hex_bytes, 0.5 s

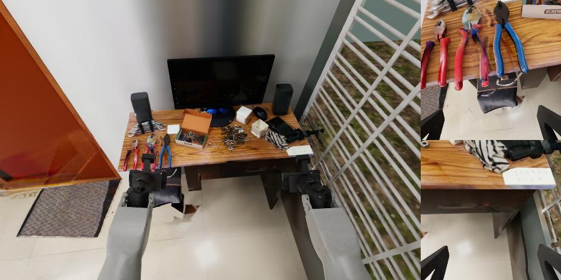R 340 734 423, 6 63 77, 99 -12 2, 89. L -240 732 426, -9 63 77, 99 15 0, 89. Base. Camera 826, 0 77 63, 100 0 0

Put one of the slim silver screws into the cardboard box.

800800800800800800032800800800800800800031936840796
